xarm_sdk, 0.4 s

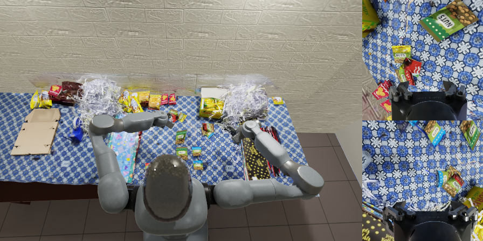R 425 -390 155, 30 17 -94, 76 56 34, 101. L 595 37 94, 44 -13 -89, -71 55 -43, 80. Camera -90 -27 1339, 48 -3 -88, -4 -100 1
right.set_servo_cartesian([424.9, -390.2, 155.4, 160.2, 2.2, 125.4])
right.set_gripper_position(844)
left.set_servo_cartesian([595.2, 37.0, 94.1, -154.2, 8.5, -123.6])
left.set_gripper_position(670)

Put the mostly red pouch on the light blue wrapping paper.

right.set_servo_cartesian([419.0, -405.0, 158.2, 157.7, 2.0, 121.0])
right.set_gripper_position(846)
left.set_servo_cartesian([612.8, 14.4, 89.4, -157.1, 13.5, -132.0])
left.set_gripper_position(663)
